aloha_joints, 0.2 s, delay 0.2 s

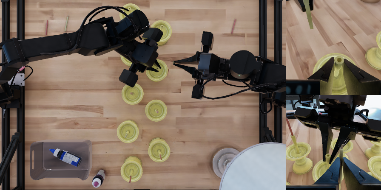R joints -16 69 26 21 -6 -3, 88 -106 164, 17 92 -35, 98 -18 1, 3. L joints 21 117 82 -15 38 35, 81 -45 115, -40 -68 -61, -87 48 3, 9. Camera -7 -5 852, 0 0 -100, 0 -100 0
[0.373, 2.039, 1.428, -0.261, 0.669, 0.612, 0.12, -0.283, 1.197, 0.461, 0.369, -0.100, -0.049, 0.04]

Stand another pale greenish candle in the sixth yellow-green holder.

[0.373, 2.039, 1.428, -0.261, 0.669, 0.612, 0.04, -0.291, 1.288, 0.404, 0.667, -0.207, -0.160, 0.00]
